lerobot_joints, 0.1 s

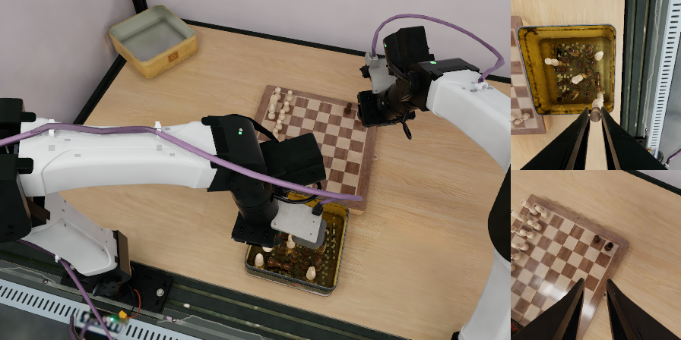R joints 26 114 93 -40 -2 0, 442 -86 110, 41 24 -88, 45 -89 -3, 27. L joints -60 84 65 -60 8 29, 119 44 122, -1 -22 -98, -100 1 1, 14. Camera -119 6 725, 51 14 -85, 27 -96 0
{"right_j1.pos": 25.6, "right_j2.pos": 114.2, "right_j3.pos": 92.6, "right_j4.pos": -40.0, "right_j5.pos": -2.3, "right_j6.pos": -0.4, "right_grip.pos": 31, "left_j1.pos": -60.4, "left_j2.pos": 83.8, "left_j3.pos": 64.9, "left_j4.pos": -60.3, "left_j5.pos": 7.7, "left_j6.pos": 29.4, "left_grip.pos": 16}

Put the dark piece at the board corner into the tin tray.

{"right_j1.pos": 23.6, "right_j2.pos": 122.8, "right_j3.pos": 103.7, "right_j4.pos": -41.6, "right_j5.pos": -0.1, "right_j6.pos": 0.9, "right_grip.pos": 31, "left_j1.pos": -63.2, "left_j2.pos": 82.1, "left_j3.pos": 60.7, "left_j4.pos": -55.8, "left_j5.pos": 8.3, "left_j6.pos": 26.5, "left_grip.pos": 0}
